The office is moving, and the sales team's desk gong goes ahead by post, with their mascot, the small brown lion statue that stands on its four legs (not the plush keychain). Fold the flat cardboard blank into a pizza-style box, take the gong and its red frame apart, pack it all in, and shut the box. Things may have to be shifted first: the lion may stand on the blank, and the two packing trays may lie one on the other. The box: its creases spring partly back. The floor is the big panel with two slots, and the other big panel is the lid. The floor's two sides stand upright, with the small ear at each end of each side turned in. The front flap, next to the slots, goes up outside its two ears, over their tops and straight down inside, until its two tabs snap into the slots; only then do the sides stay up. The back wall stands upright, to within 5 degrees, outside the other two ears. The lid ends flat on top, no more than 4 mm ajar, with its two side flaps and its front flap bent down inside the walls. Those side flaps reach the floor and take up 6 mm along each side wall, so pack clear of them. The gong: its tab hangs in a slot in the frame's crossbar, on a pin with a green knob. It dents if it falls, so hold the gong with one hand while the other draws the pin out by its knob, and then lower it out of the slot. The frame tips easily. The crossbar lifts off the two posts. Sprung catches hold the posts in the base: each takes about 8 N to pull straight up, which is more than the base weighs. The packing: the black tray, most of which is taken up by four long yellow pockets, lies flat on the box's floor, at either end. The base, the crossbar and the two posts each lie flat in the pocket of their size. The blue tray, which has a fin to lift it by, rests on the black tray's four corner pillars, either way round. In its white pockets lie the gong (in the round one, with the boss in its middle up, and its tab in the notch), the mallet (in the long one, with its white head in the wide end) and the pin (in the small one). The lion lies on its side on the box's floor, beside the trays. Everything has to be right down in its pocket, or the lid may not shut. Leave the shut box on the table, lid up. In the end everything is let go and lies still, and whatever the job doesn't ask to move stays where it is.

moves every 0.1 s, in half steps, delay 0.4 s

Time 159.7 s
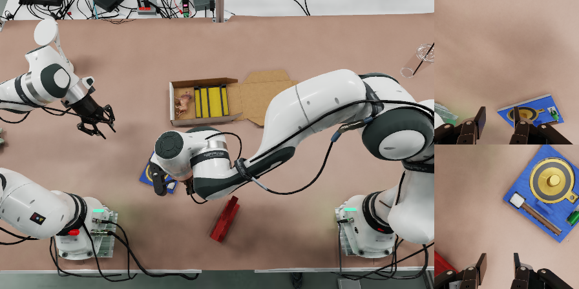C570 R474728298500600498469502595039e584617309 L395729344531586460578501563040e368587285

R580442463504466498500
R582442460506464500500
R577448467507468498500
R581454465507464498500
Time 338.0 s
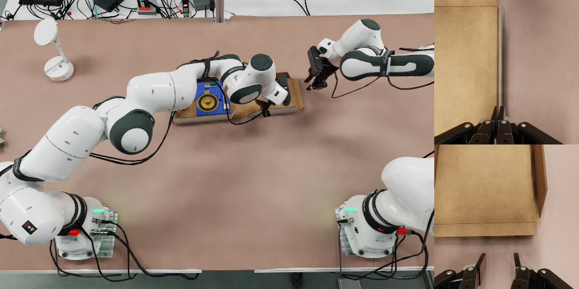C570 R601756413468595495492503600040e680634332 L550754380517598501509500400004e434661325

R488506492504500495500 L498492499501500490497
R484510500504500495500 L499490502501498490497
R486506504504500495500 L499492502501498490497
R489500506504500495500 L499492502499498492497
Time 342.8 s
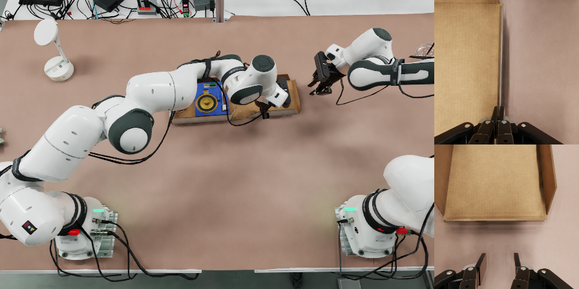C570 R603754407462593499493499600040e685630325 L549754377514599500509499400004e434660324

L514496515502500494496
L514496515502500494496
R502500504 L514496515502500494496
R502500504 L514496515502500494496
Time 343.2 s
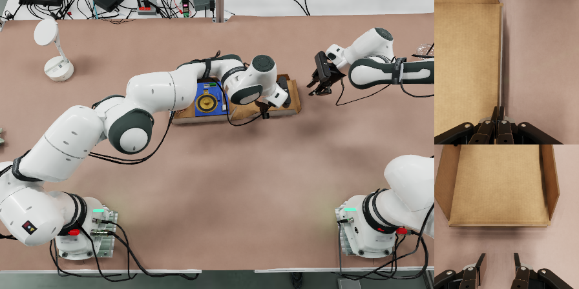C570 R601753406458591496492500600040e686632325 L549754377514599500509499400004e434660324

R503500505 L514496515502500494496
R503500505 L514496515502500494496
R502500504 L514496515502500494496
L514496515502500494496
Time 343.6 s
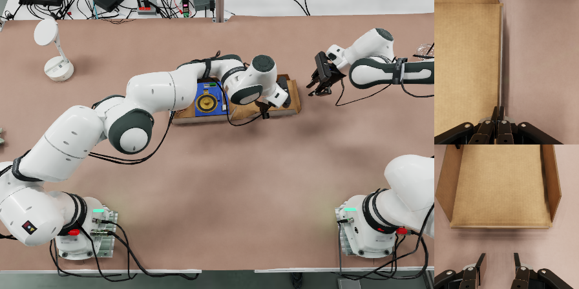C570 R601753405457590496492501600040e687633325 L549754377514599500509499400004e434660324

L514496515502500494496
L514496515502500494496
L514496515502500494496
L514496515502500494496
R504502501 L514496515502500494496
R504502501 L514496515502500494496
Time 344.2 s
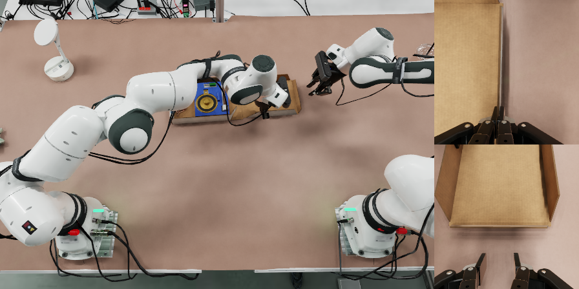C570 R601753406457590496492501600040e687633325 L549754377514599500509499400004e434660324

R506502500 L514496515502500494496
R504502498 L514496515502500494496
R504502498 L514496515502500494496
R501504498500502506500 L511494515502500489496
R497504497501502511500 L511490515503500484496
R494504498500502518500 L508486515503500479497
R490502496502502525500 L507482514503500476496
R500500500500500500500 L500500500500500500496
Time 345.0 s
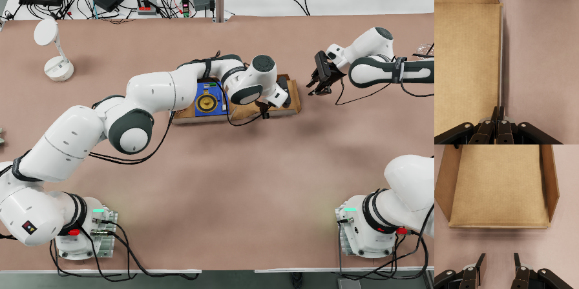C570 R601753406457590495492501600040e687633325 L549754377514599500509499400004e434660324

R500500500500500500500
R497498500
R499498502
R499498502 L499500504
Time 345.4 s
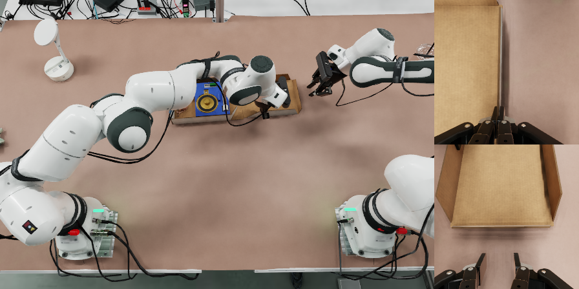C570 R602754405455589494492502600040e688633325 L550754378517599501508499400004e434659325

L500500506
L500500506
R499498502502500504500 L499496504500498494496
R494498500501500511500 L498492506501498490496
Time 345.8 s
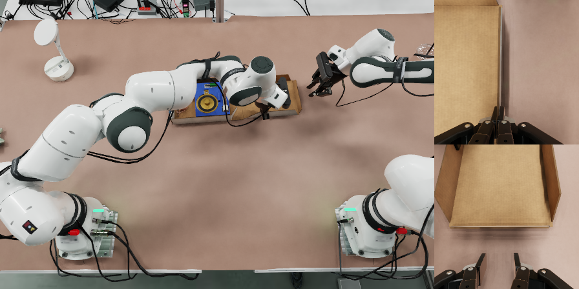C570 R602754405455589494492503600040e688634325 L550754377516599501507500400004e434658325

R492498501501502517500 L496488505500498484496
R487498499500502524500 L495484506500498482496
R484498500501502530500 L493480505500498479496
R479498500502502534500 L490476505500498476496
R475496502502502537500 L488472505500498476496
R472492505504502538500 L486468504501496477496
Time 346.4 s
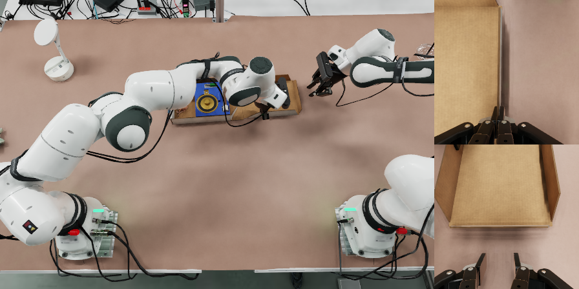C570 R602754405455589494492503600040e689635325 L550754377518598501507500400004e433657326

R469490508505502539500 L483464504500498479496
R468486509505504539500 L480460504500498482496
R465486509505504536500 L480460504501498487496
R461484508505504534500 L482462505501498490496
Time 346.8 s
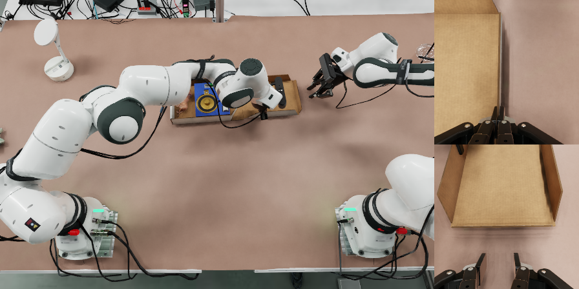C570 R602755404447585493493503600040e693640323 L550754377527596501507499400004e429653329

R447484509506504527500 L482464508502498494496
R437484508506502521500 L485464511
R444482509505502515500 L487466512
R444484507505502512500 L487464515
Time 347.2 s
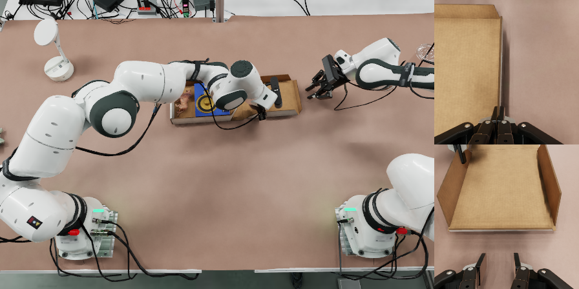C570 R600756403438578493493503600040e698647321 L550754376535594501507498400004e426650331

R447486509505502510500 L487466515
R448488508505504510500 L487470515
R457490507502506510500 L490478515
R462492507502506510500 L492488512
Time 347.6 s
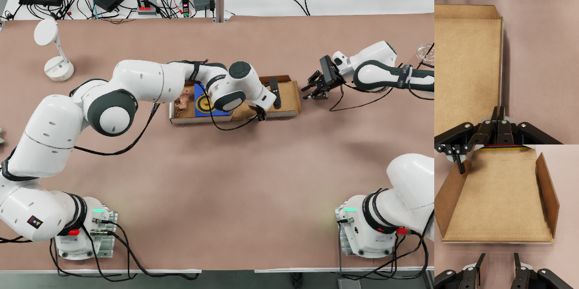C570 R594756403433574493492502600040e698651322 L549753376536593501506499400004e425648332

R466494505502506510500 L498498509
R468494506502506510500 L502504504
R466494505502506510500 L505508504
R465496504502506507500 L505508504
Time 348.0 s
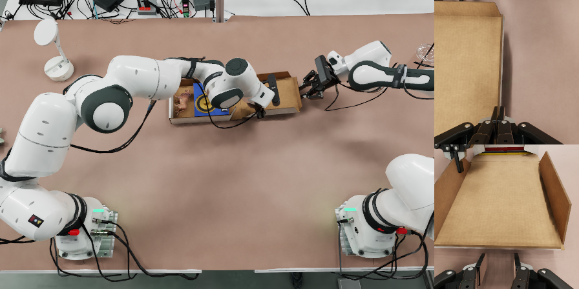C570 R589755403433574493491501600040e697651324 L548749377537593502508499400004e422645332

R466496505502506507500 L505508504
R472496505502506507500 L505508504
R479496506502506507500 L506508502
R482494505503506508500 L506508502
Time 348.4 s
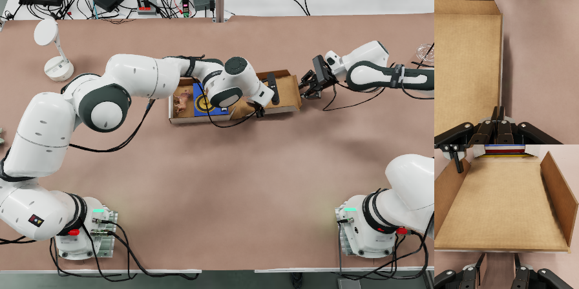C570 R586755403433573493491501600040e696652326 L547748377537593502508499400004e422644332

R483494507503506508500 L506508502
R483494507503506508500 L506508502
R482494505503506508500 L506508502
R482494503502504507500 L504506501
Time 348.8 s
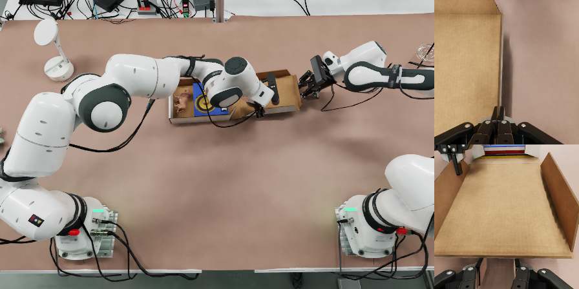C570 R585755403432573493491501600040e695652326 L547748377537593502508499400004e422644332

R483494498502502507500 L506504500
R484492497 L504502498
R487492494 L505500497
R490492494 L505498497
R492492493 L508496497
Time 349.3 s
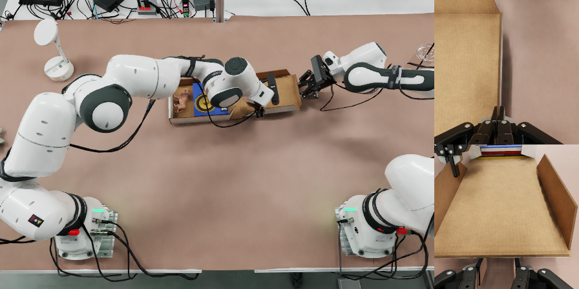C570 R585755404431573495494500600040e695653326 L547749378536593503508500400004e422645332

R494492495 L508496497
R498492496 L508496497
R500494497 L508496497
R501496496 L510496495
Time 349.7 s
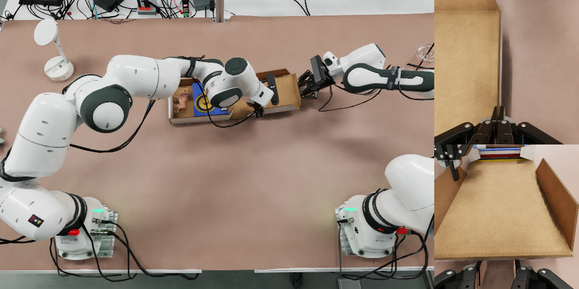C570 R583755404430571496494500600040e695654327 L547750378536593503508500400004e422645332

R501496496 L510496495
R501498496 L510494495
R501500496 L511494496
R503502497 L511494496
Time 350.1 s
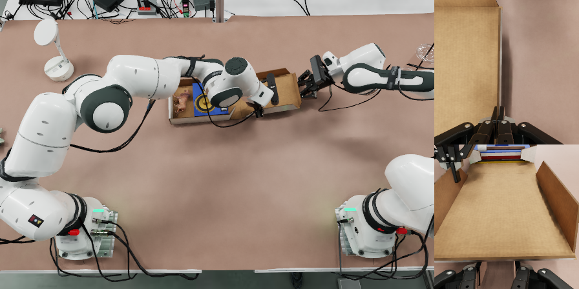C570 R583755404430571496494500600040e695654327 L547750378535593503508500400004e422645332

R504502498 L511494496
R504504501 L511494496
R504504501 L511494496
R504504501 L511494496
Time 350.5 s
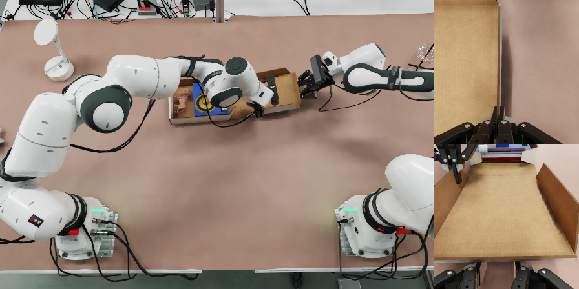C570 R582754404429571496494499600040e696654326 L546750378535594502508500400004e422645332

R504504501 L511494496
R504504501 L510494495
R504504501 L507496495
R504504501 L505496497
R504504501 L504498495
R504502501 L503498497
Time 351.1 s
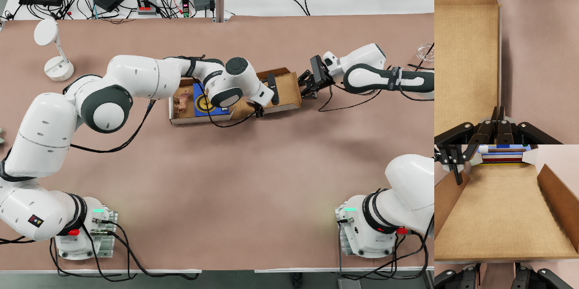C570 R582754404429571496493499600040e696654326 L547750378535593503508500400004e423645332

R503502503
R503502503
R503502503
R503502503 L500500497497500500536
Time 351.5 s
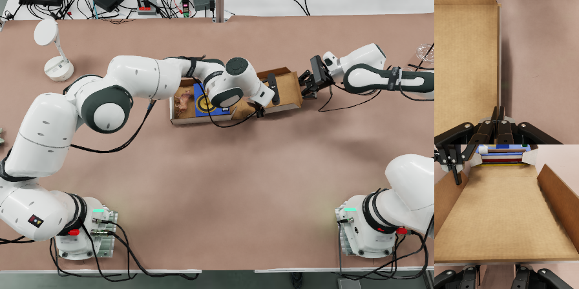C570 R582754404429571496493499600040e696654326 L548749378536593503508500400004e423645332

R503502503 L500500497497500500537
R503502503 L500500497497500500537
R503502503 L493502499499500502525
R503502503 L488502505499498502513
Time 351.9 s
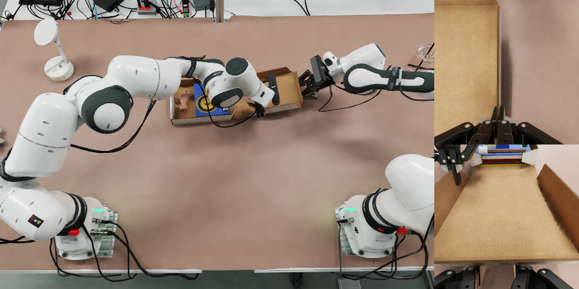C570 R582754404429571496494499600040e696654326 L548749378536593503508500400004e423645332

R503502503 L486500507
R503502503 L488500508
R503502503 L488500505
R503502503 L490500502
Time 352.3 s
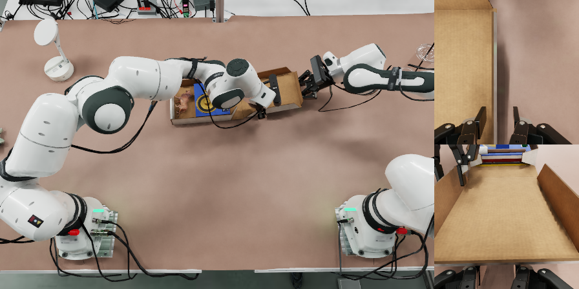C570 R582754403429571496494500600040e696654326 L549749377538593502507499400040e423646332

R503502503 L493500496
R503502503 L495500493
L495500493
L495500493
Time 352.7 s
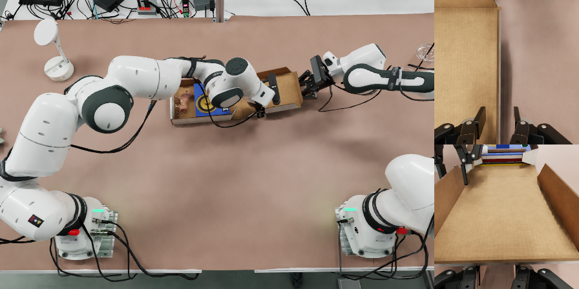C570 R582754403429571496493500600040e696654326 L549749378538593503508499400040e423646332

L495498496
L497496497
L493476499
L487458499
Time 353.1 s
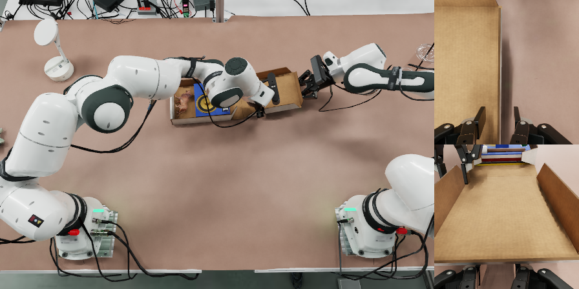C570 R583754404430571496494500600040e696654326 L548750378537593502508499400040e423646333

L480434498
L470414498
L459410498
L449412498
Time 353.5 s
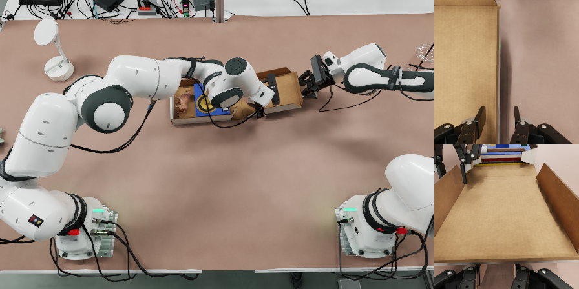C570 R583754404430571496494500600040e696654326 L548749378537593502508499400040e422645332

L428434503499502504500
L411456510500502506500
L413478511
L407488515
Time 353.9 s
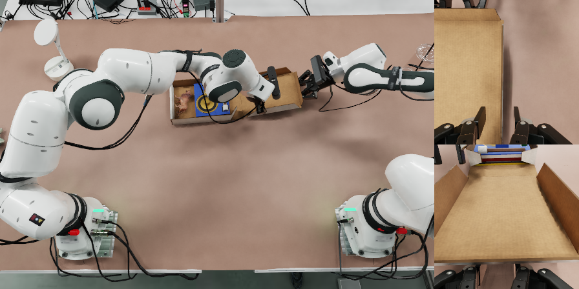C570 R583754404430571496494500600040e696654326 L546738378538592503509499400040e419638332

L409490516497502503500
L408486517
L433484513
R494488500 L432482514
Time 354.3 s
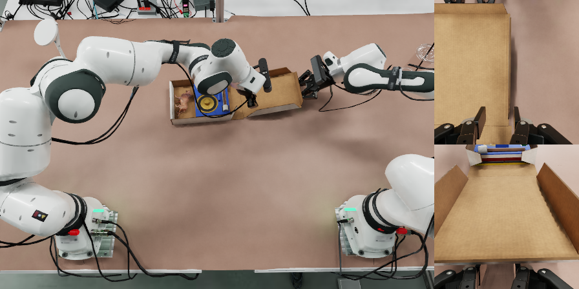C570 R583754404430571496494500600040e696654326 L535732381536593503509500400040e411629332

R492476501 L429482515503502500500
R489464501 L419480517
R492464501 L436480513
R490452496 L430478516
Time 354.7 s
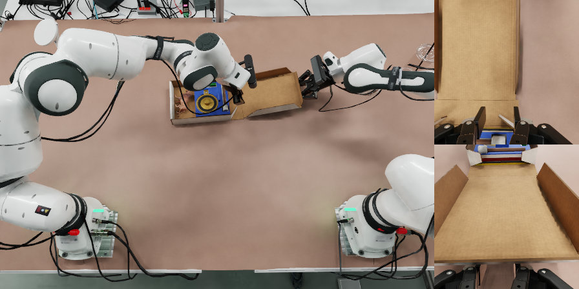C570 R583754404430571496494500600040e696654326 L522732384534594501509498400040e403624334

R490440494 L426478518503502500500
R488426489 L418478521
R492438488 L437478517
R490436484 L433478519
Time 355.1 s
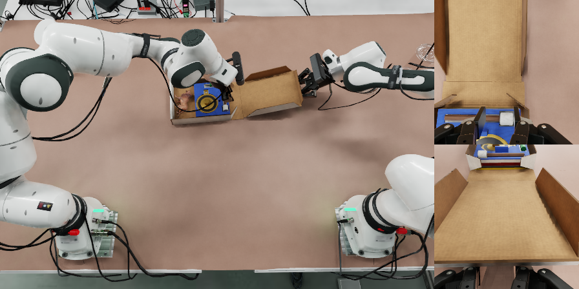C570 R581752405429570496493499600040e696654326 L512731387533594501508498400040e396619333

R489436479495502496500 L430476519503500500500
R484430476495502496500 L422476522
R490442475495502496500 L439476518
R488442474497502495500 L435476520
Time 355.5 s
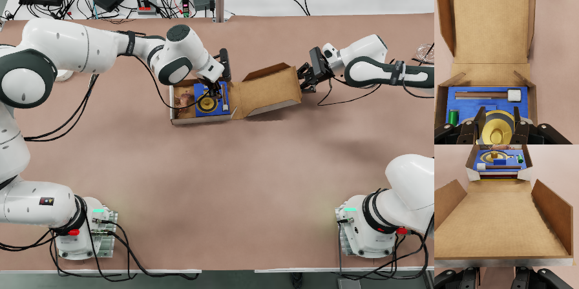C570 R578744406429570496493498600040e695652326 L500730390532595500508498400040e389616333

R486442474497502495500 L430476519504502501500
R480436474497502495500 L421476521
R487448475497500495500 L439478518
R484448476497500495500 L431478512
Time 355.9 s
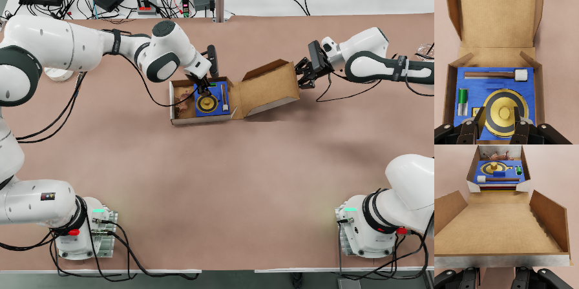C570 R574736406428570496493498600040e694648326 L489729393531595500508497400040e383613331

R482446479497502495500 L428480506
R475440480497502495500 L418482503
R482452481497502495500 L435482504
R479454482497502495500 L431482503e473466461
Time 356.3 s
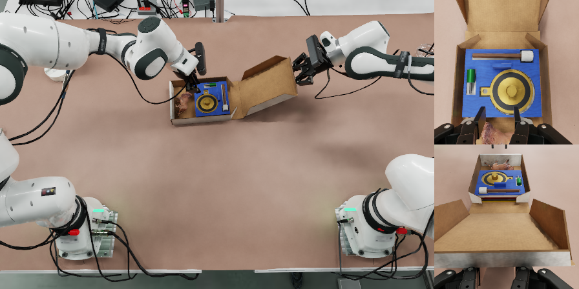C570 R570728405428570496493498600040e693645326 L478729396531595500507498400040e377610330

R473456482497502495500 L428482501506500500500e476466458
R465450483497502495500 L419482498506500500500
R472460483497502495500 L436482500507500501500
R468460485498502493500 L431482503508500499500
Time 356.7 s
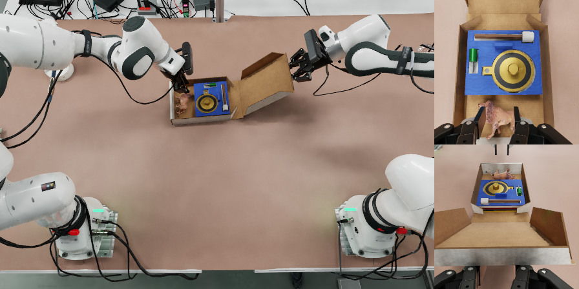C570 R565721405428569496493498600040e691642326 L466729396530595499507497400040e371607327

R465460488498502493500 L428482503508500499500
R458456490498502493500 L418482503508500499500
R468464494498502493500 L437482506508500499500
R464464498498504493500 L431482506508500499500
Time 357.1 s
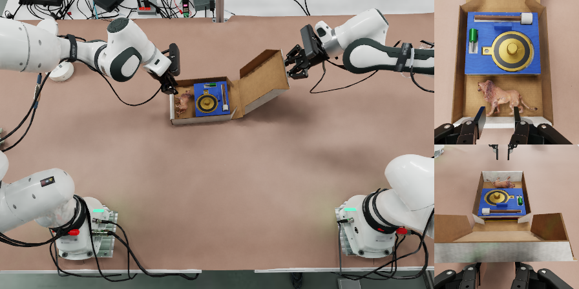C570 R560714403428569496493499600040e689639327 L455729394531595498507496400040e366604323

R460464503498504493500 L430484508508500499500
R452460503500504494500 L420482507507502501500
R464466505500504494500 L435482510509500502500
R454464505500504494500 L437498511509500502500
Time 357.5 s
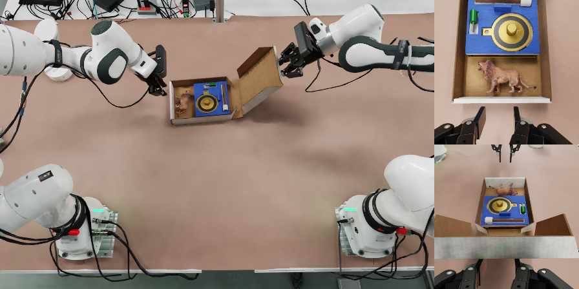C570 R553709401428569495492499600040e686636328 L443730393531595498507496400040e361601318

R445464505500504494500 L438514510509500502500
R445464505501506496500 L448518511509502502500
R431464506501506496500 L456526514509502502500
R422464507501506496500 L464534519510502501500
